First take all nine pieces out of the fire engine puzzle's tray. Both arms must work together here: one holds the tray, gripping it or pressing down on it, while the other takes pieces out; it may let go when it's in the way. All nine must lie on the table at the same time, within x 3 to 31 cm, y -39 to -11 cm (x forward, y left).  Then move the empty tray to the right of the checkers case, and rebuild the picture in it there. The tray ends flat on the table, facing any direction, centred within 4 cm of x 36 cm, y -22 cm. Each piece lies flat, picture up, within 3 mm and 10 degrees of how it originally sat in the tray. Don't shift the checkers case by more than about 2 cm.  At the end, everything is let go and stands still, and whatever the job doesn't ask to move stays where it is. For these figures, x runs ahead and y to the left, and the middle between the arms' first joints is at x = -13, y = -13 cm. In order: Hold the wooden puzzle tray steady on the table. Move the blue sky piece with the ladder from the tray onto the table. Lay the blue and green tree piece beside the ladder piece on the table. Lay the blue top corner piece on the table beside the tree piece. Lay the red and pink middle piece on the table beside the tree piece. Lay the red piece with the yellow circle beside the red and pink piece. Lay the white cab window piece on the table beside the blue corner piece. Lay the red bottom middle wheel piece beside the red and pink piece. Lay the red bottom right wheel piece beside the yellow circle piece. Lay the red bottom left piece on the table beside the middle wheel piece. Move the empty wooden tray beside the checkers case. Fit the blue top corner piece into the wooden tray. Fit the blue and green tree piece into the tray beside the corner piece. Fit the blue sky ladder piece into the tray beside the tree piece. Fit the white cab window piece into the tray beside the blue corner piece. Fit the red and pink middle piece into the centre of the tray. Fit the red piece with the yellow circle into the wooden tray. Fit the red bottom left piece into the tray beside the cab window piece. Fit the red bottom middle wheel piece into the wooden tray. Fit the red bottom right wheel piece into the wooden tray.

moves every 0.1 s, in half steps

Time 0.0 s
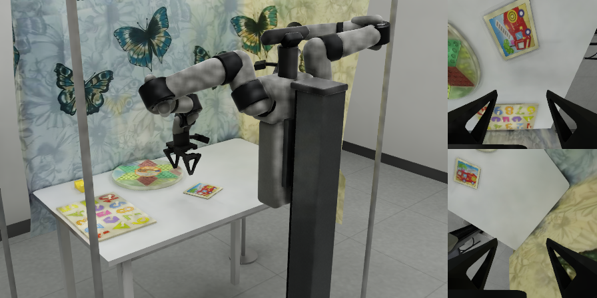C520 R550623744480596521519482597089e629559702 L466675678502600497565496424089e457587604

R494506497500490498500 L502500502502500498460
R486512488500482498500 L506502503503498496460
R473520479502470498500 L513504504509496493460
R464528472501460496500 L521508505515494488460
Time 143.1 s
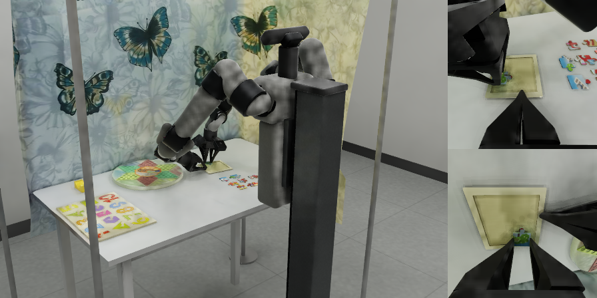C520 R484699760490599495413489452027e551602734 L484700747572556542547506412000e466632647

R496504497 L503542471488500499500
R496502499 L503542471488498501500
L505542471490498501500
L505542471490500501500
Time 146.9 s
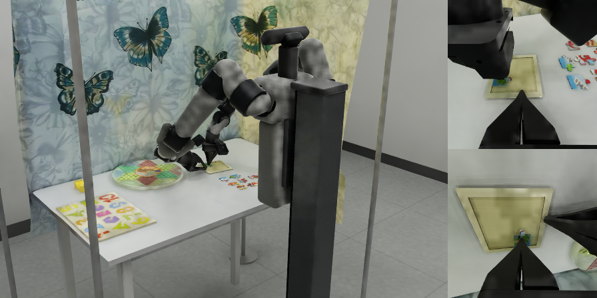C520 R485701760486599499414487451000e555601735 L484700747572556542547506412000e466632647

R474502489 L505542471488498501500
R466504484 L505542471488500499500
R468494482 L505542471488500499500
R471482479 L505542471488500499500
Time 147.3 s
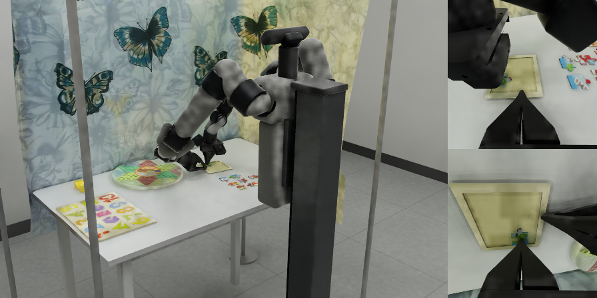C520 R483701761488599501413490451000e553602734 L484700747572555542547506412000e466632647

R486482488 L505542471488500501500
R500482496 L505542471488500501500
R508486503 L505542471488500501500
R516488512501502496540 L505542471488500501500
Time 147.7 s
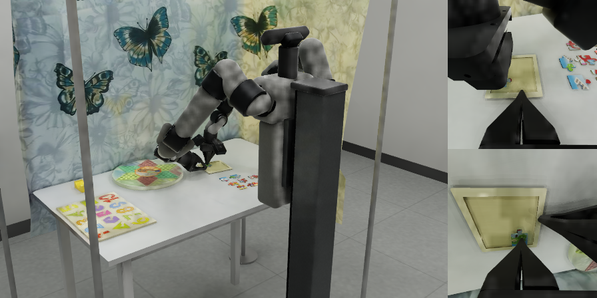C520 R484700760487599500414489451005e554601735 L484700747572555542547506412000e466632647

R511488509503502494540 L505542471488500501500
R507488505505500491532 L505542471488500501500
R504488503505500491512 L505542471488500501500
R504486501505500493500 L505542471488500501500
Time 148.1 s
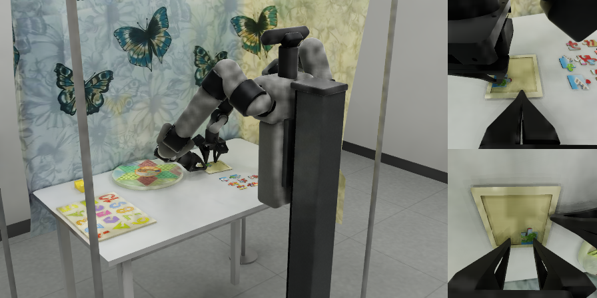C520 R487700762494600504413496452040e554600735 L484700747572555542547506412000e466632647

R502486502503500494500 L505542471488500501500
R498488498501498496500 L505542471488500501500
R496490499 L505542471488500501500
R494490497 L505542471488500501500
